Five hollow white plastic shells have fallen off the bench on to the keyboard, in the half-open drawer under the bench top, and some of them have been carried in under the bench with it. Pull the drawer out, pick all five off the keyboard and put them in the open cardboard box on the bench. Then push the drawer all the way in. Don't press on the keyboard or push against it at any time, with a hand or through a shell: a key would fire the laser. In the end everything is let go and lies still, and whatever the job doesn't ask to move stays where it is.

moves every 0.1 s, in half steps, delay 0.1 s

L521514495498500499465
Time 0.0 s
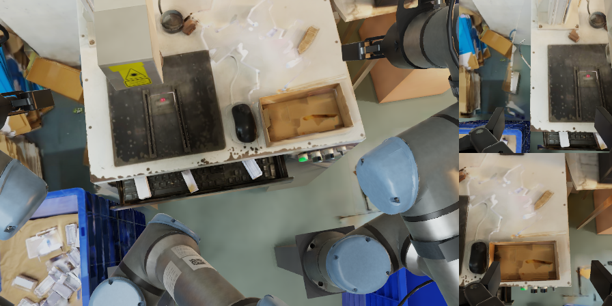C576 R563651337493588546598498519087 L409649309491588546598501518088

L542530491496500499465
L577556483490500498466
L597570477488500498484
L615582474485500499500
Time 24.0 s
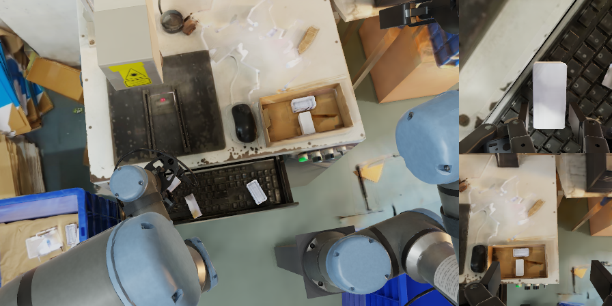C576 R571630338493588546598498519087 L452765287506599510573502431042

L502468490502500501460
L503450480502502501470
L526422493502508501470
L547410512498514499470
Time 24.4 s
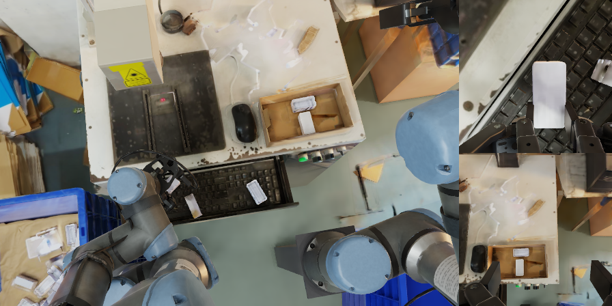C576 R571630338493588546598498519087 L453757285506599510572503430031

L588410538499520502490
L611420545499522502490
L636438553499522502490
L636448554498522499490
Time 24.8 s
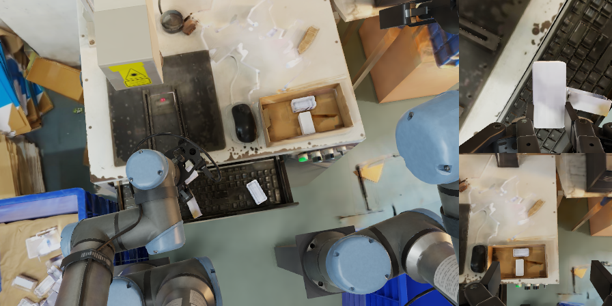C576 R571630338493588546598498519087 L472742292507599509562503422031

L641460557497522501490
L641462557498524499490
L643462557497522501490
L641464557498522499490
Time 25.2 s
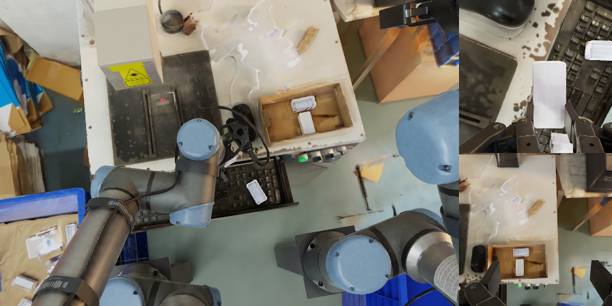C576 R571630338493588546598498519087 L497735303508599507550502413031

L643464557497522501490
L641464557500524500490
L631464566499522502490
L618466573499522502490
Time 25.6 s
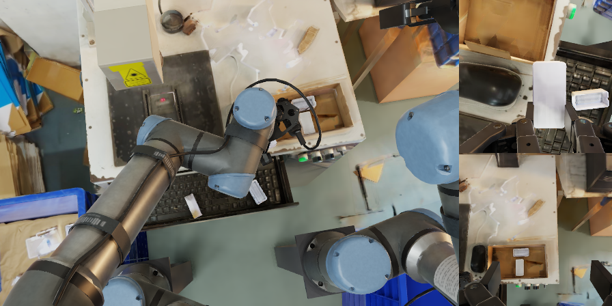C576 R571630338493588546598498519087 L523728313509600505537501407031

L579482573497516501490
L549496566498514499490
L521548547498514499490
L515586538500516500490
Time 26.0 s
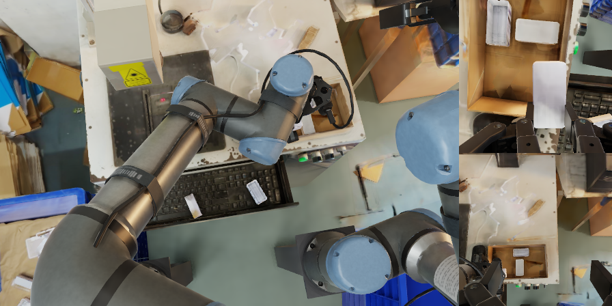C576 R571630338493588546598498519087 L534727326509600503528500404031

L506608517500514500490
L503598510500510500490
L500572500
L500554500
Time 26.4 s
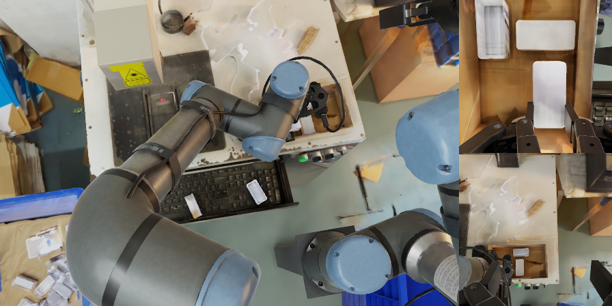C576 R571630338493588546598498519087 L535743328509600503521501402031

L501526498
L501514498
hold
hold
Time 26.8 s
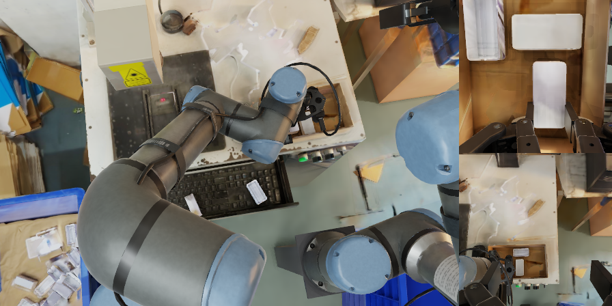C576 R571630338493588546598498519087 L535748328509600503521501402031

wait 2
L501500498498500499515
L498498499498500499515
L498470499500500500515
L499442504502500501508
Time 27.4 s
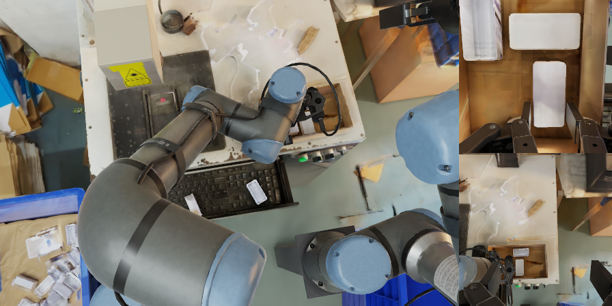C576 R571630338493588546598498519087 L534748328509600501521499402046

L501408503
L501396503
L485414488500486500500
L469440475497472501500
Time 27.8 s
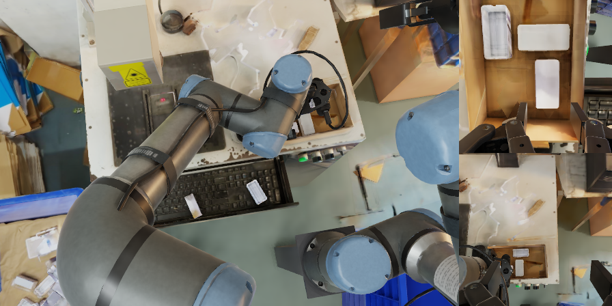C576 R571630338493588546598498519087 L534733328509600502521500402046

L433488446495446502500
L412512428495430502500
L393536411493414502500
L393540411493410502500
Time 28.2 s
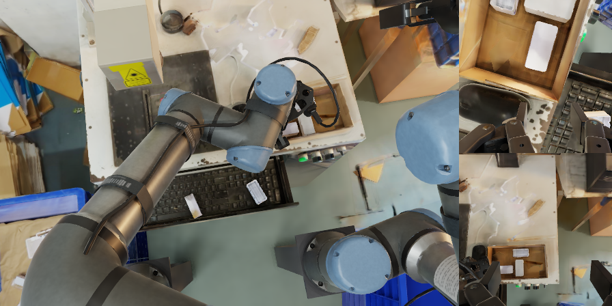C576 R571630338493588546598498519087 L523731317507600501553497415046

L389544410492408503500
L392544409494408504500
L390544408494410504500
L392546409493410502500
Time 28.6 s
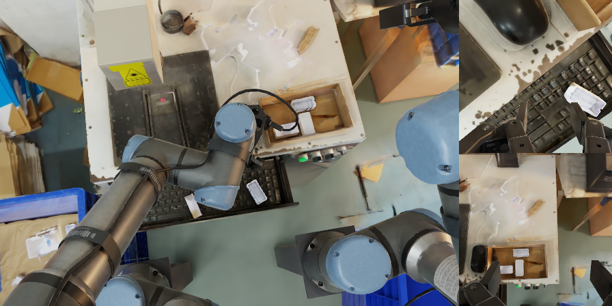C576 R571630338493588546598498519087 L503740301504600500591496458046

L392550409493410502500
L393554410493408502500
L403558418494414504500
L410560427494418504500
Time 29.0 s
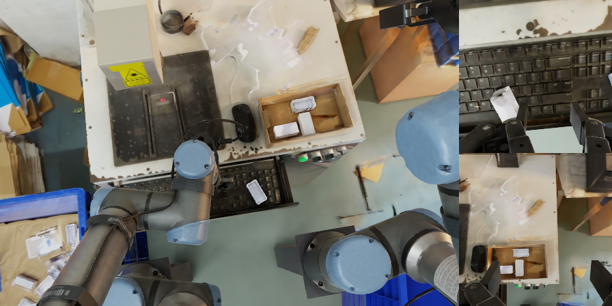C576 R571630338493588546598498519087 L481750282504600497598497521046

L443556452497448503500
L465550474498472499500
L490530494
L494512498
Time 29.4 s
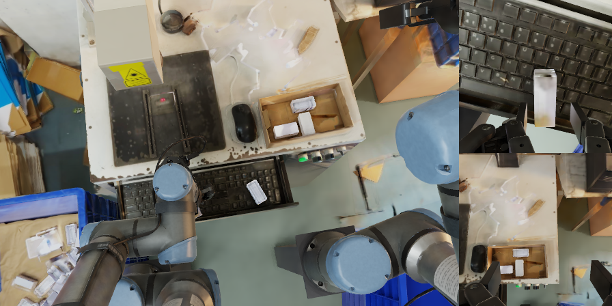C576 R571630338493588546598498519087 L473760275504600496590498544046

hold
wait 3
L499516502
L499530502
L500540500
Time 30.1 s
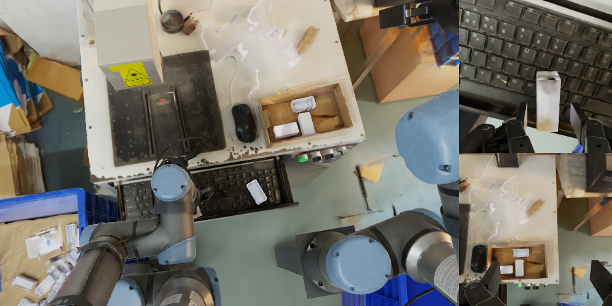C576 R571630338493588546598498519087 L473762276504600496590498544046

L501534498
L501520498
L501508498
hold
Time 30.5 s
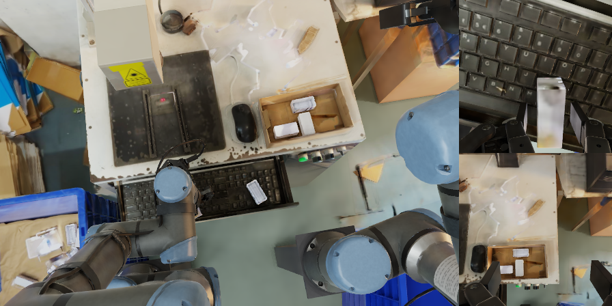C576 R571630338493588546598498519087 L473766276504600496590498544046

hold
L500496500500500500460
L500490500500500500460
L504464501500498500460
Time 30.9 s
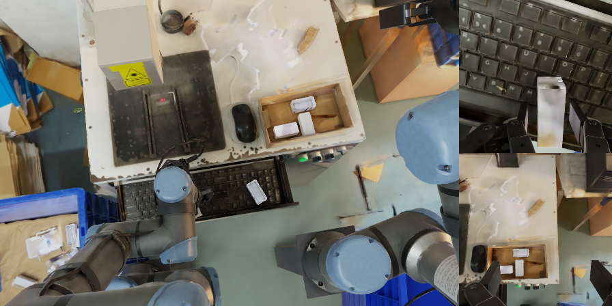C576 R571630338493588546598498519087 L473765276504600496590498544027

L505442504500494500474
L531412525500476500476
L555402541500460500476
L590404562500448500476
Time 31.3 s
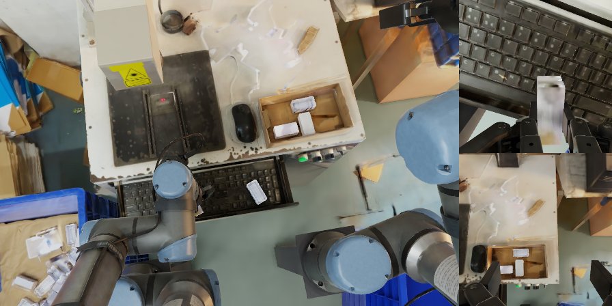C576 R571630338493588546598498519087 L476755278505600496586498552025

L601420571498446499490
L615438581498444499490
L617446581498444499490
L620454583498446499490
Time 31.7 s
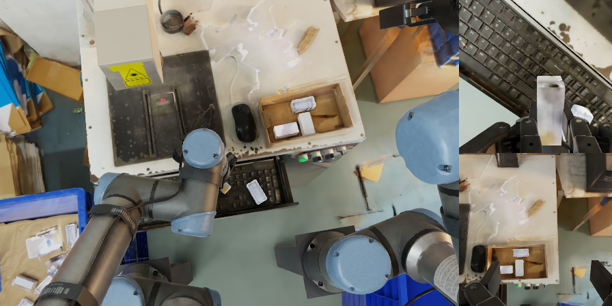C576 R571630338493588546598498519087 L495740291506600497563498578025

L620458583498446499490
L619460587498446499490
L617460586498444499490
L605458600499444497490
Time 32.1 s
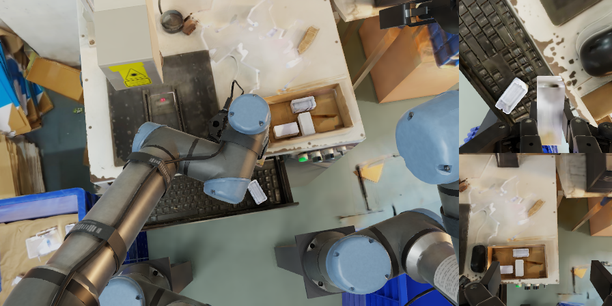C576 R571630338493588546598498519087 L519731308508600499529499596025

L593458609499444497490
L566460624498446499490
L547466628498448499490
L525496608500458500490
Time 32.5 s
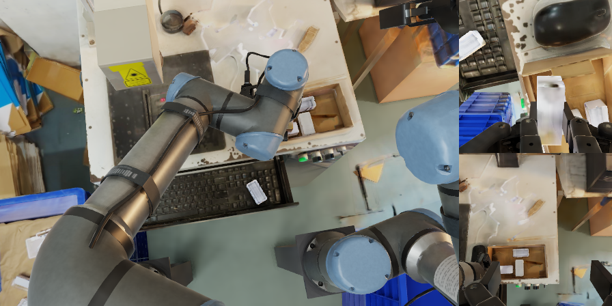C576 R571630338493588546598498519087 L533724329509600501495500600025

L514522585500466500490
L505570543500482500490
L502598522500492500490
L497610501
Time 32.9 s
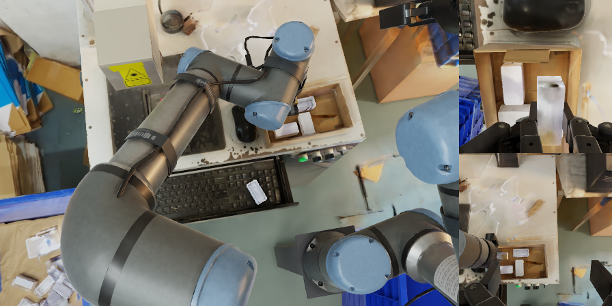C576 R571630338493588546598498519087 L535733340509600502480499598025

L497598501
L498570499
L498552499
L498526499
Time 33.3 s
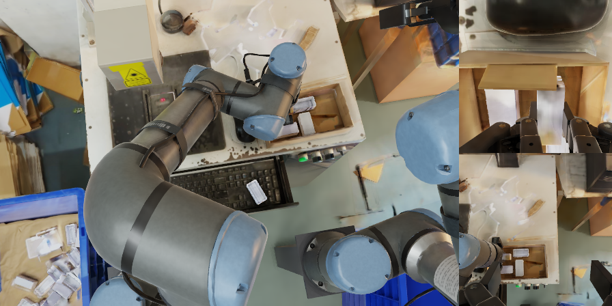C576 R571630338493588546598498519087 L535746340509600502480500598025

L498514499
hold
hold
L498500499500500500519
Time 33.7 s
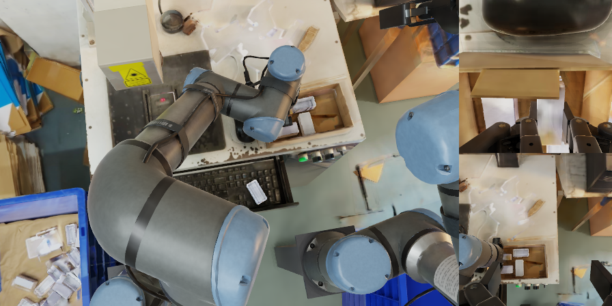C576 R571630338493588546598498519087 L535748340509600502480500598025

L498498499500500500519
L498472499500500500519
L500444500500502500510
L496408488501522503500
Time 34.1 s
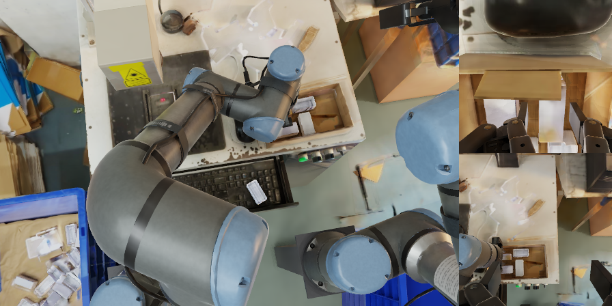C576 R571630338493588546598498519087 L535745340508600502480500598044

L491392473503544503500
L482410435504558506500
L475440409505560504500
L467490376504564506500
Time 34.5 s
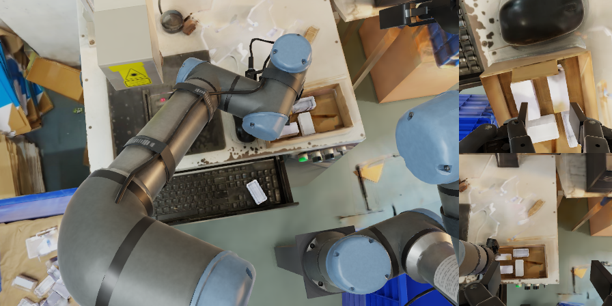C576 R571630338493588546598498519087 L533730333507600501506498600044

L461514367504568506500
L461542363504570506500
L461552367504570506500
L465570373504572506500
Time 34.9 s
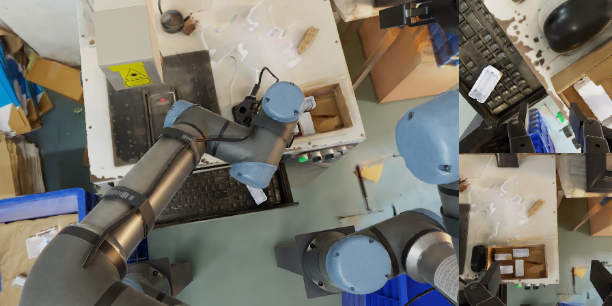C576 R571630338493588546598498519087 L526734309503600501547497588044

L467580380504572506500
L474594406504568506500
L478600429504562506500
L490588464503536503500
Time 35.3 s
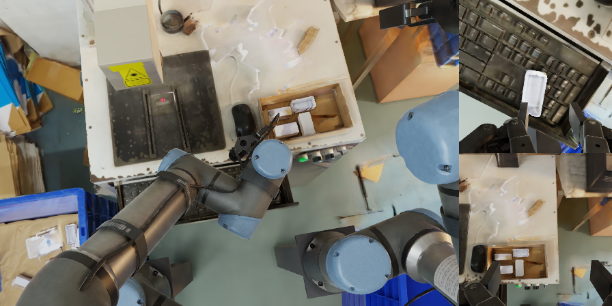C576 R571630338493588546598498519087 L520749289501600503580497560044

L496568483501516503500
L501534498
L499514497
hold
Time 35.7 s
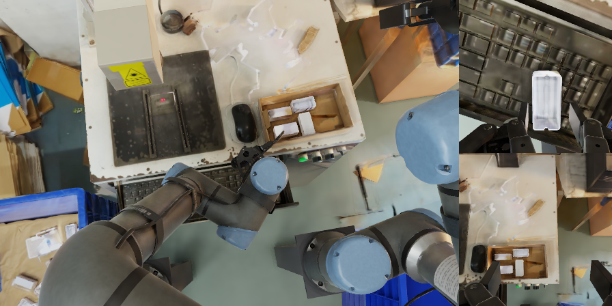C576 R571630338493588546598498519087 L519760286500600504587498550044

hold
hold
L499514502501500498510
L497532503501500498510
L497542503498498499510
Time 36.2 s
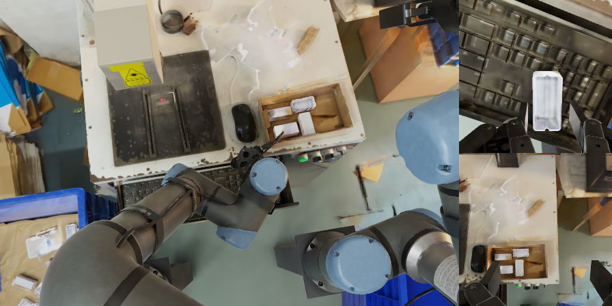C576 R571630338493588546598498519087 L519762286500600504587497550054

L499538502
L501522503
L501508503
hold
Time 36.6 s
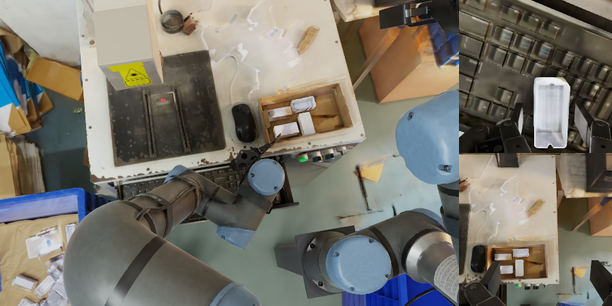C576 R571630338493588546598498519087 L519767286500600503586498551054

hold
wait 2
L502494501500500500460
L502490501500500500460
L501464503503502499460
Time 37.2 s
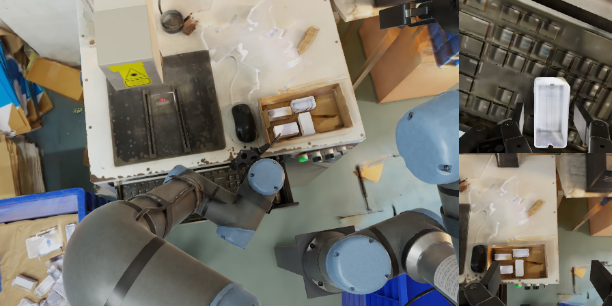C576 R571630338493588546598498519087 L519766286500600503586498551035

L501444503503502499466
L505402510500506500470
L509380516497510501470
L525372546498514499470
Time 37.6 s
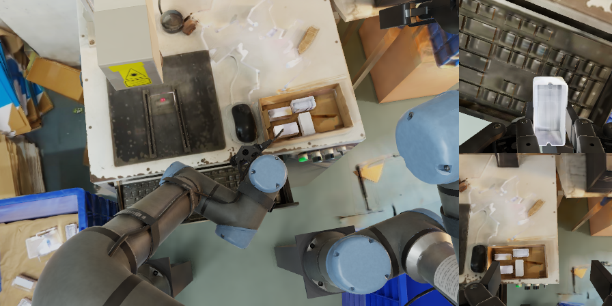C576 R571630338493588546598498519087 L519751287500600503588499548031

L537386566500516500490
L556418599500516500490
L565442611499516502490
L581466619497516501490
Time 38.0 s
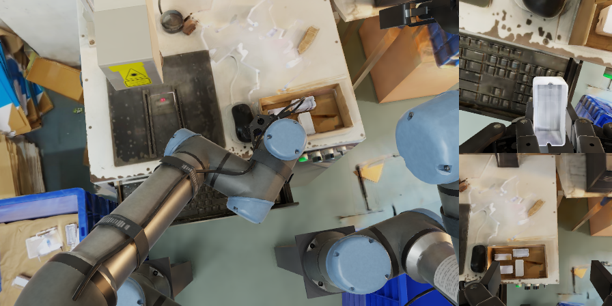C576 R571630338493588546598498519087 L526735300500600503592499540031

L590470612497516501490
L604474602498516499490
L612474593498516499490
L620476583498516499490
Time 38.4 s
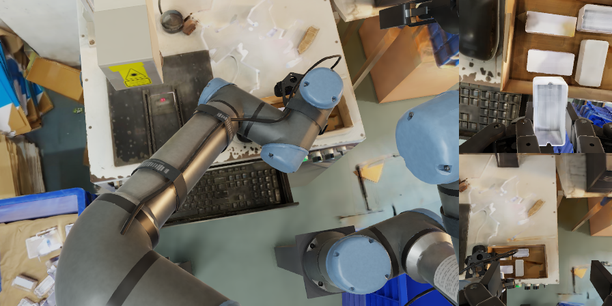C576 R571630338493588546598498519087 L546729322500600501596499530031

L622478579497516501490
L602502563497512501490
L581522551497510501490
L542564525
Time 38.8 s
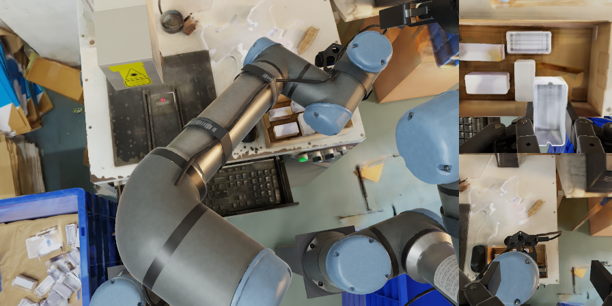C576 R571630338493588546598498519087 L564728334500600500598500522031

L521586512
L503598499
L503590499
L501568498
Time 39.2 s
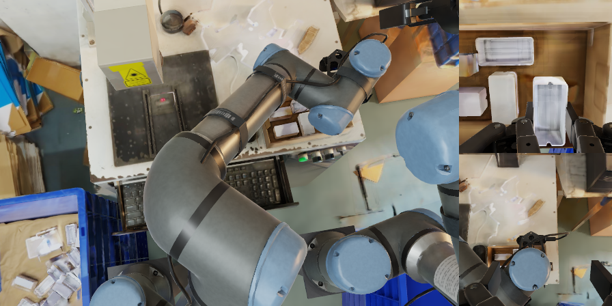C576 R571630338493588546598498519087 L567741336500600500598500520031

L501552498
L501526498
L501514498
hold
